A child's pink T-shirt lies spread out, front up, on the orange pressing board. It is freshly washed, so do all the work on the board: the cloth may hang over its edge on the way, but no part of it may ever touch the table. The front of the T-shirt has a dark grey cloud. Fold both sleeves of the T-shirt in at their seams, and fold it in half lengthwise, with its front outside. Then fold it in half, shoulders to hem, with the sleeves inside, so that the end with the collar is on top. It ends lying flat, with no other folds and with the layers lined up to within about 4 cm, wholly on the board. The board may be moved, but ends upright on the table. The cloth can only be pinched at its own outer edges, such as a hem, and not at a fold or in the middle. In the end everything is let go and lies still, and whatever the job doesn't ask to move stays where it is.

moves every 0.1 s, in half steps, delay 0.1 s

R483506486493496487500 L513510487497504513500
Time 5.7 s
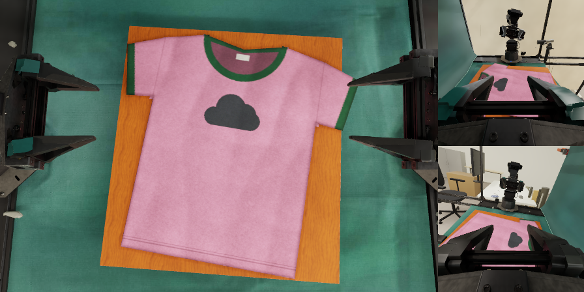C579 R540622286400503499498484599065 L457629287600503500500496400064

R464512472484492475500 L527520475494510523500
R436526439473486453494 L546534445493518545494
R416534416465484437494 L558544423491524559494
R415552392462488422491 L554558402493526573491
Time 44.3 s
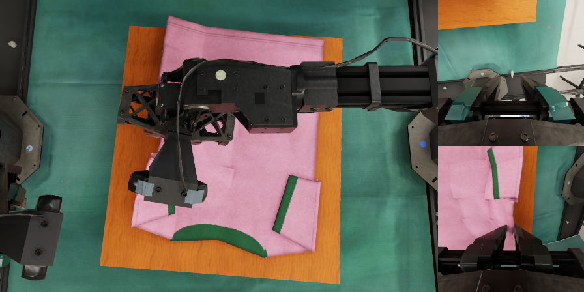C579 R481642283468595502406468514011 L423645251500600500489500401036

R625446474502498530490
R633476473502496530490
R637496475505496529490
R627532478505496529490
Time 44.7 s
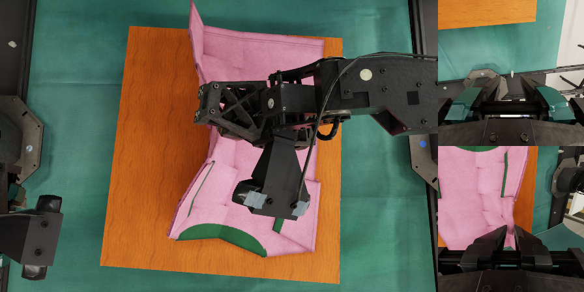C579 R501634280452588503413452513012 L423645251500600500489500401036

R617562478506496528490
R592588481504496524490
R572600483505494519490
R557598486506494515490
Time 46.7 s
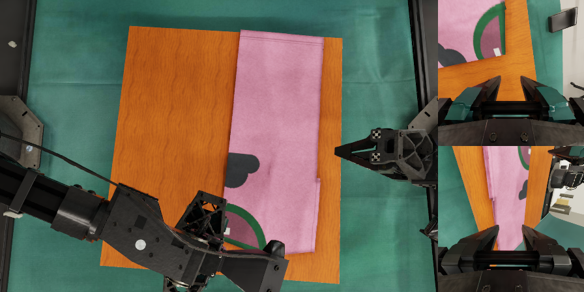C579 R547650272427568507433426509046 L490665243498600501469500405036

R576444423500504474516 L579510496497506498500
R560484437502504478508 L542496498
R542516454504502482500 L518486499
R517520475505502491500 L504482501
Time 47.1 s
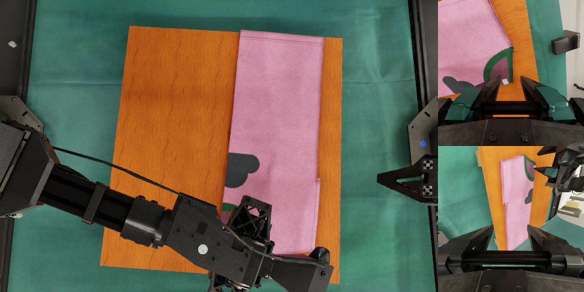C579 R560643260436577507424436511064 L503670242498600501466500406036

R503510487 L503480502
R496504492 L500480503
R496504492 L500480503
R496504492 L500480503
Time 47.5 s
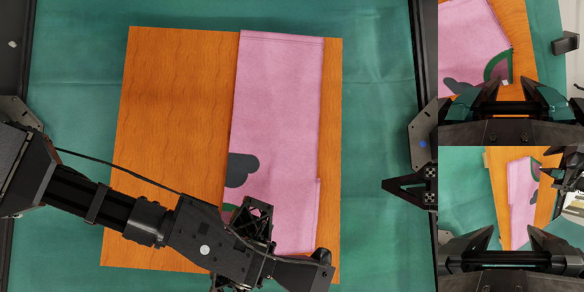C579 R561644259437578508423437512064 L503670242498600501466500406036

R496504492 L500480503
R497500495 L502482501
R498498496 L500486500
L500490500
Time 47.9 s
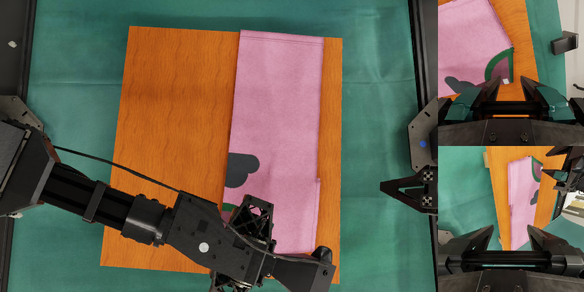C579 R560644259438578509423437510064 L503668242498600500466499406036

L502494501
hold
hold
hold
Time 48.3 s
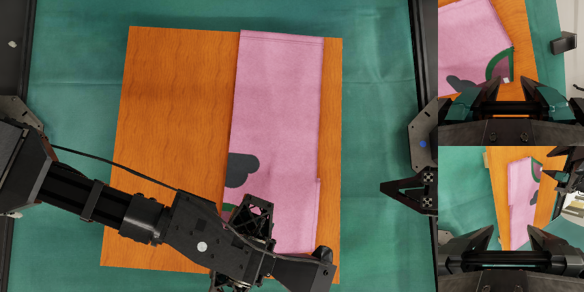C579 R560644259438578509423437510064 L503668242499600500466499406036

L508518499
L517536498
L514546498
L506554499
L500548500
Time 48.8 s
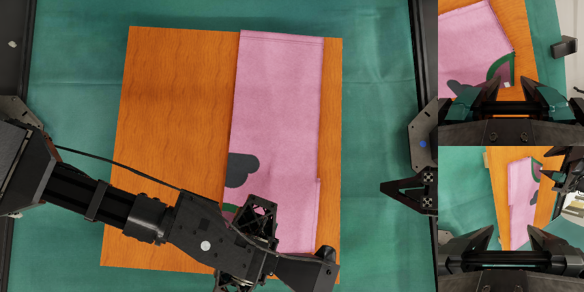C579 R560644259438578509423437510064 L506670242502600499466499406036

L496546502503500505500
L495540503502500507489
L494534501502500507489
L493532499504500508468
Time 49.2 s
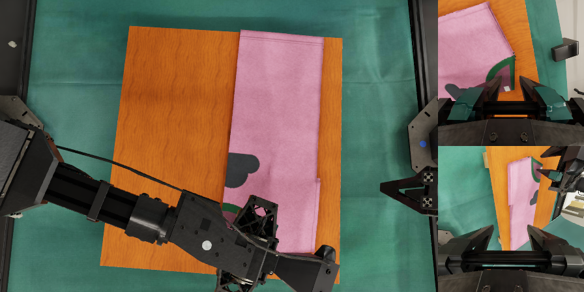C579 R560644259438578509423437510064 L506671242502600498466499406027

L493530502502500507473
L493524502502500507487
L496518502503500505489
L493506479502500504489
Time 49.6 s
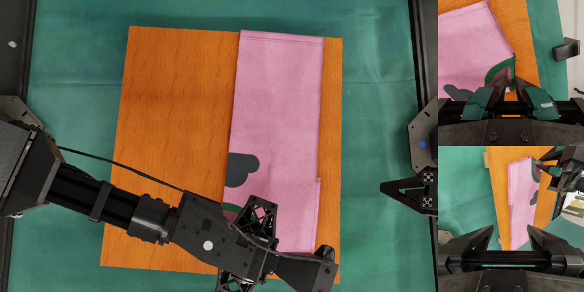C579 R560644259438578509423437510064 L506672242501600499466499406011

L492498458502500504489
L490498429
L486506408
L485512412
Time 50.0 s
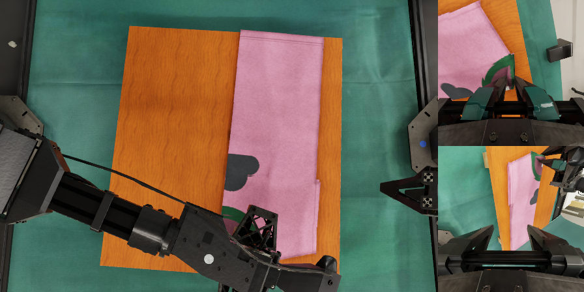C579 R560644259438578509423437510064 L505671234500600499468499405011

L487512426
L492512455
L494512475
L498510509
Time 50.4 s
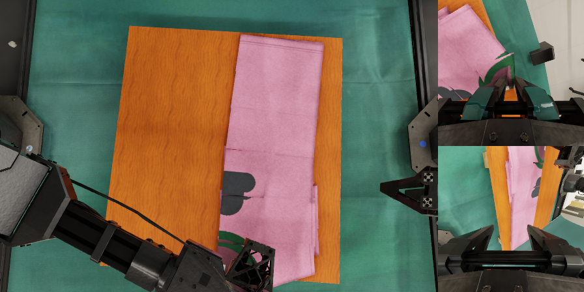C579 R560644259438578509423437510064 L504671226500600499467499406011

L501510534
L499492543500500500490
L503464548498498493490
L504424549493498489490
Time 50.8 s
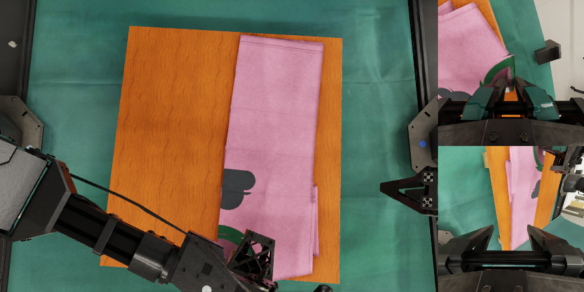C579 R560644259438578509423437510064 L504671232500600499467499406011

L504398554487498487490
L503376561481494485490
L501366567478492485490
L502374581474490487490
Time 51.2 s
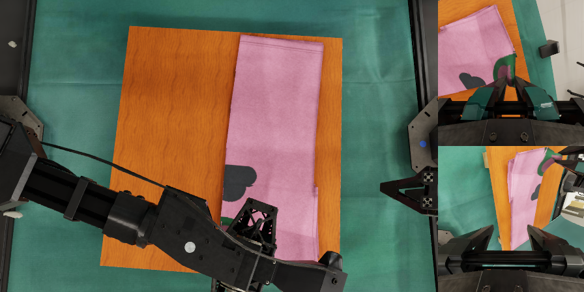C579 R560644259438578509423437510064 L506652242509599490469493405011

L504384592470490489490
L509404611469488491490
L512418624467486494490
L512438634467484497490
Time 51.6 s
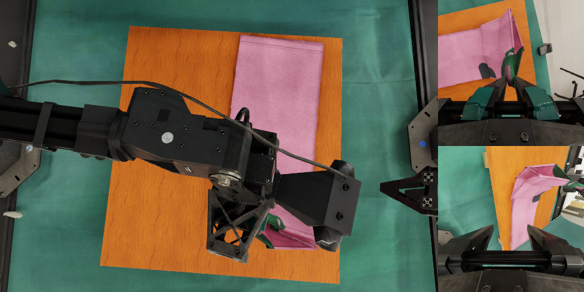C579 R560644259438578509423437510064 L507635260514595473475477406011

L512448637467484497490
L513470638468484498490
L515490636470484499490
L516526635471484505490
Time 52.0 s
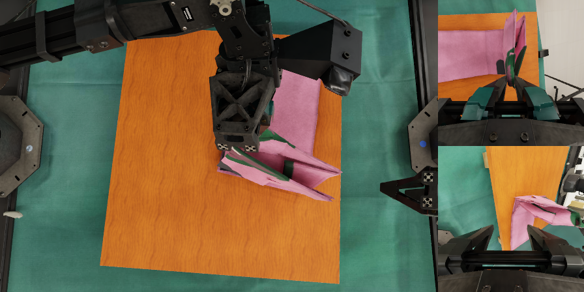C579 R560644259438578509423437510064 L509628282520589459484462409011

L517550633470486509490
L516574625473486512490
L515586616476486514490
L514602598480488515490
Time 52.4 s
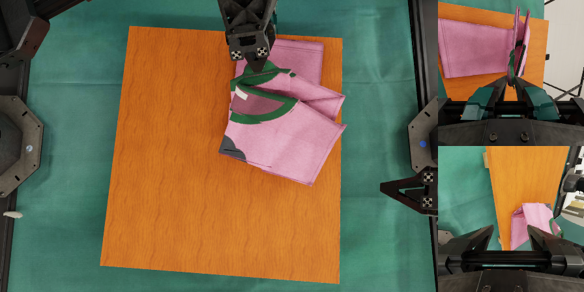C579 R560644259438578509423437510064 L511637309521582447498446416011

L514612582482490516490
L511604560488492516490
L509596543492496514490
L507574526494498511490
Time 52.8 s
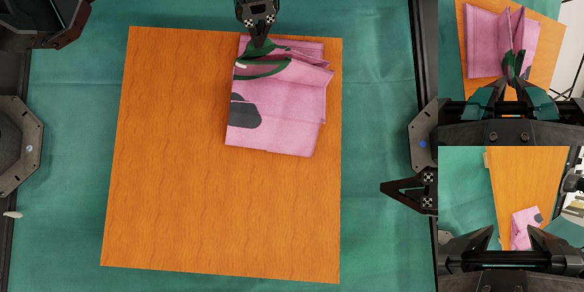C579 R560644259438578509423437510064 L512654322517580443508441420011

L506560515495498509490
L502538507498500506490
L502522501
L501514498498500503518
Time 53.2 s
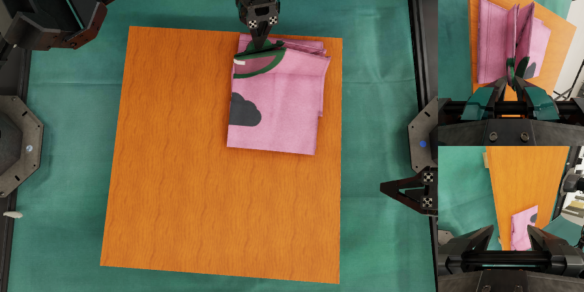C579 R560644259438578509423437510064 L513660325515580442511441420011

L501512496498500503518
L501504496498500503522
L501492496497502500510
L489470491500502500505
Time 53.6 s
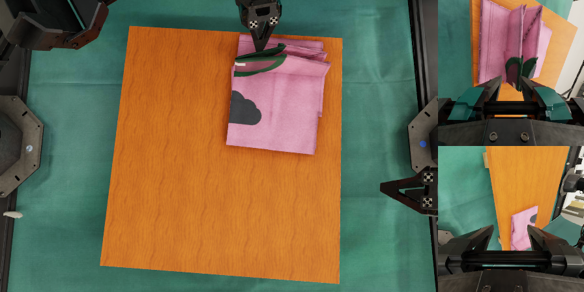C579 R560644259438578509423437510064 L513660325515580442511441420036

L474452487504502498500
L440420479517502495509
L411392471527502491509
L386386464537504488514
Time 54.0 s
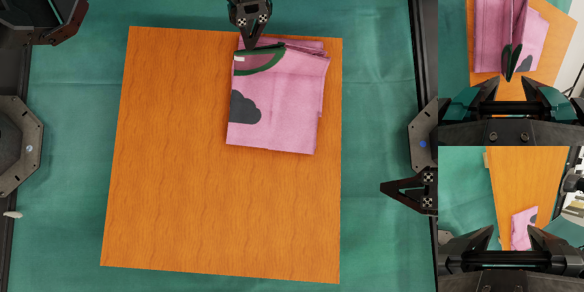C579 R560644259438578509423437510064 L504650323515585449511447416044

L373396458544504489509
L359422453549506490515
L353444448551506490511
L358490454550504491507
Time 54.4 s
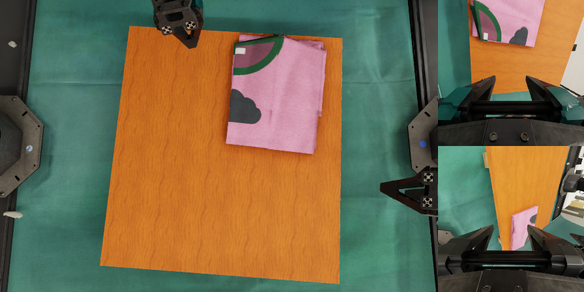C579 R560644259438578509423437510064 L480633317521595475506474404063

L367530459547504492500
L402552469534504496500
L433552478524504499500
L466540488512502501500
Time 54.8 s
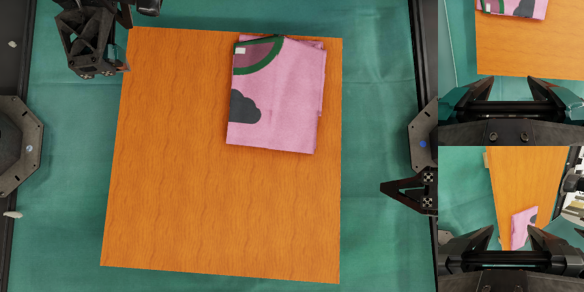C579 R560644259438578509423437510064 L461637312526596498503497400063

L488528493
L498520496
L501518496
L501516496
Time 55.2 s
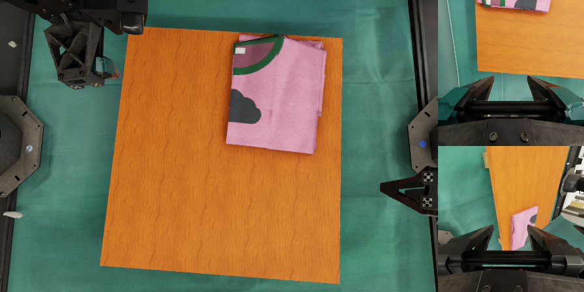C579 R560644259438578509423437510064 L459639312527596500503500400063

L501514496
L502512497
L502512497
L501508498
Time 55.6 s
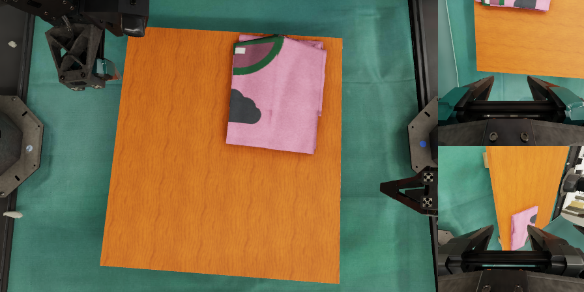C579 R560644259438578509423437510064 L459640311526597500503499400063

L500506500
hold
hold
hold
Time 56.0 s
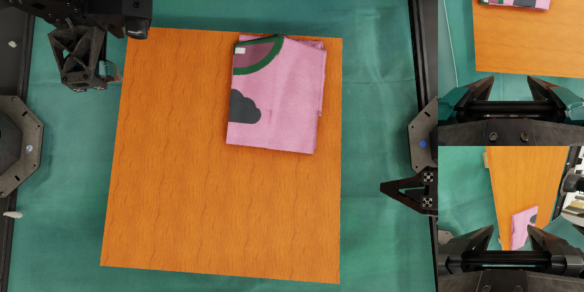C579 R560644259438578509423437510064 L459640311525597500503499400063

hold
hold
hold
hold
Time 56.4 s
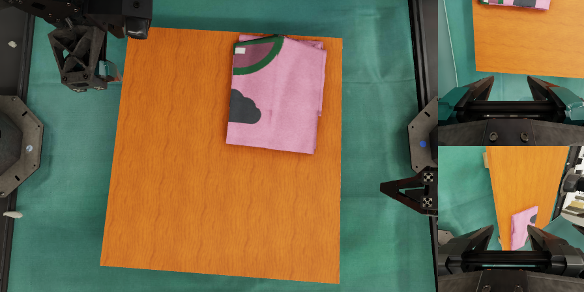C579 R560644259438578509423437510064 L459640311525597500503499400063

hold
hold
hold
hold
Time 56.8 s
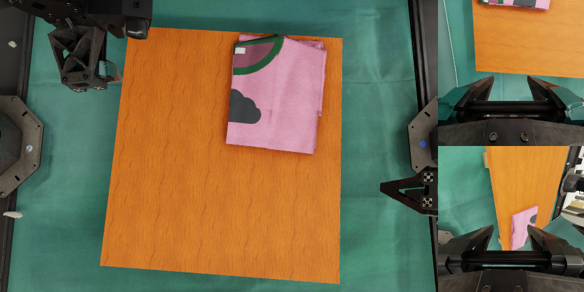C579 R560644259438578509423437510064 L459640311525597500503499400063

hold
hold
hold
hold
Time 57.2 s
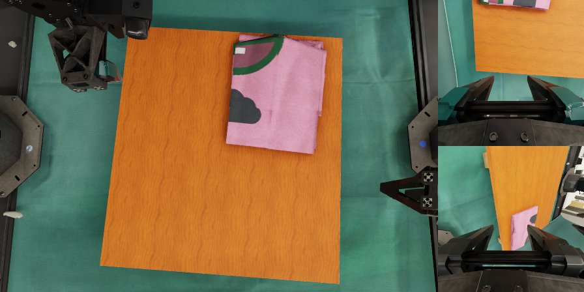C579 R560644259438578509423437510064 L459640311525597500503499400064

done
